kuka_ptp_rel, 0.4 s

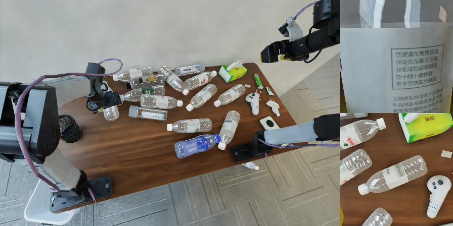R joints -13 77 98 -83 -7 -11, 276 -408 322, 48 1 -88, 0 -100 -1, 94. L joints -17 104 61 -34 7 -26, 339 244 35, 19 -18 -96, 13 -97 21, 75. Camera -69 145 687, 43 -23 -87, -24 -96 13

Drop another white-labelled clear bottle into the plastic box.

L: PTP_REL {A1 0.00, A2 0.05, A3 0.04, A4 -0.19, A5 0.00, A6 0.02}
L: GRIP(68.5)
